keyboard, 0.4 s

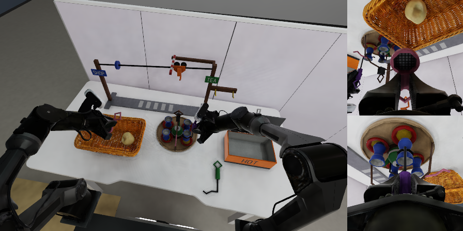R 115 612 415, -56 76 33, -50 0 -87, 17. L -209 516 372, 49 71 50, -71 0 70, 11. Camera 758, 2 78 62, 100 -3 0

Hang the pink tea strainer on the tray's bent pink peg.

R> a1 f10 s1 x17 L> x11
